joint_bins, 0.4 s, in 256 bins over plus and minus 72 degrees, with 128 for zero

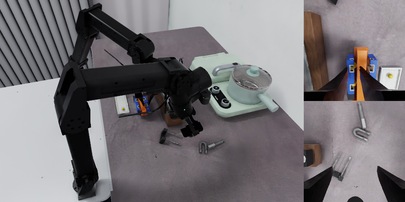R joints 11 97 84 -63 3 11, 358 -242 139, 26 -1 -97, 0 -100 1, 73. L joints -52 125 108 -71 2 40, 270 -38 75, 0 -7 -100, -100 1 0, 20. Camera 136 -619 687, 19 68 -71, 96 -27 -1

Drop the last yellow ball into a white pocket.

128 128 128 128 128 128 208 125 115 116 127 127 125 69
